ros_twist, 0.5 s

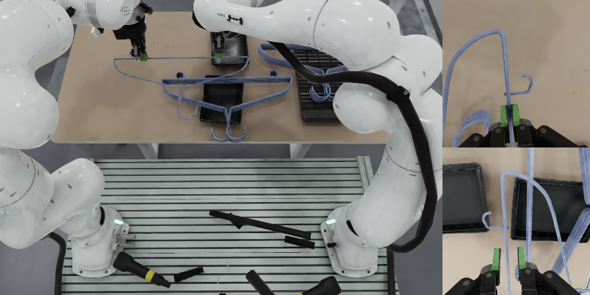R 514 19 159, 0 0 -100, -100 -2 0, 19. L 513 269 131, 1 0 -100, 100 3 1, 4. Camera -192 7 945, 42 0 -91, 0 -100 0

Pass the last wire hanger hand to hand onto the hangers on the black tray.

right_twist: {linear: {x: 0.000, y: 0.000, z: 0.000}, angular: {x: 0.00, y: 0.00, z: 0.00}}
right_gripper: {position: 0.020}
left_twist: {linear: {x: -0.001, y: 0.000, z: -0.001}, angular: {x: 0.00, y: 0.00, z: 0.00}}
left_gripper: {position: 0.000}
